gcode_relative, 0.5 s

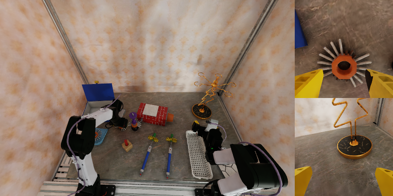R 368 -316 109, 96 -12 -25, -16 -98 -13, 93. L 394 245 38, 26 -4 -96, -15 -99 0, 62. Camera -86 24 823, 69 3 -72, 4 -100 -1

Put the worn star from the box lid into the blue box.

T2 G91 G1 X3.1 Y-1.5 Z-12.1 A0.0 B0.0 C0.0 S62.2
